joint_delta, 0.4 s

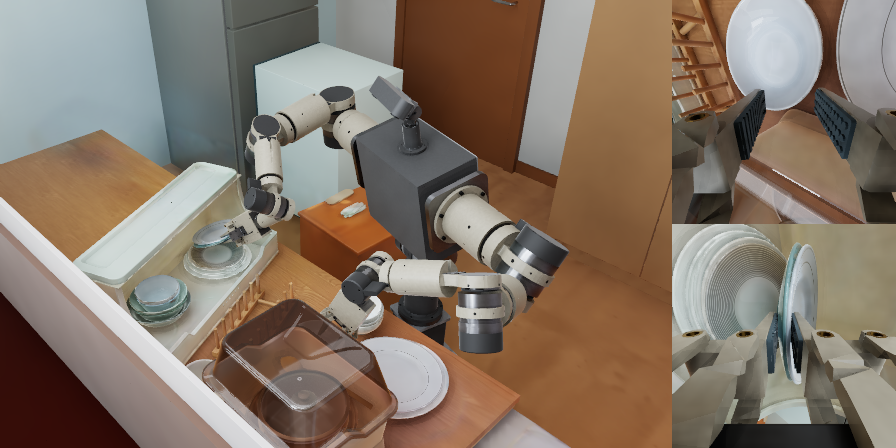R joints 6 107 152 52 -112 105 49, 494 -314 127, 29 -72 -63, 24 -58 78, 10. L joints -46 62 35 -107 64 -42 -90, 427 183 120, 19 -39 -90, -38 82 -43, 40. Base. Head -8 56. Camera 998 1241 1271, -40 -72 -56, -87 49 0

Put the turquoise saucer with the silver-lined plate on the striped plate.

R499508468488525475503490 L500500500500500500500499 B500500500 E501500
